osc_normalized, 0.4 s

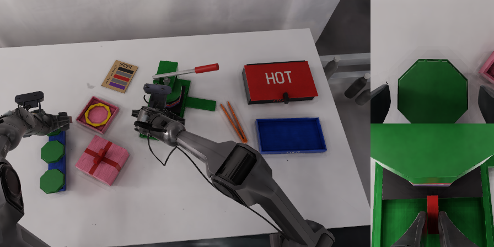R 416 43 29, 48 -12 -87, -25 -97 0, 10. L 400 380 55, 41 4 -91, 11 -99 1, 83. Camera -3 0 860, 42 -3 -91, -7 -100 0

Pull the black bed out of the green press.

[-0.162, 0.038, -0.011, 0.002, 0.000, -0.003, 0.94, 0.087, -0.224, 0.134, -0.047, 0.082, 0.049, -0.61]
